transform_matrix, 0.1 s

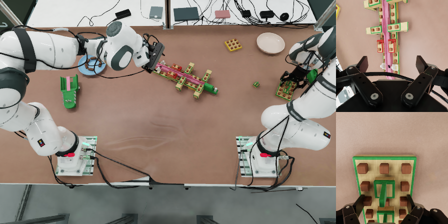R 395 -783 20, -22 13 -97, -50 -87 0, 78. L 394 36 282, 24 -44 -87, -77 46 -44, 88. Camera -268 -27 1087, 42 2 -91, 0 -100 -2
right matrix: 0.836 -0.501 -0.224 0.395 -0.485 -0.865 0.127 -0.783 -0.257 0.002 -0.966 0.020; gripper: 0.078
left matrix: -0.595 -0.767 0.240 0.394 -0.772 0.462 -0.436 0.036 0.224 -0.445 -0.867 0.282; gripper: 0.088

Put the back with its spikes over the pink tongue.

right matrix: 0.836 -0.501 -0.224 0.394 -0.485 -0.865 0.127 -0.782 -0.258 0.002 -0.966 0.045; gripper: 0.037
left matrix: -0.595 -0.767 0.240 0.394 -0.772 0.462 -0.437 0.036 0.224 -0.445 -0.867 0.282
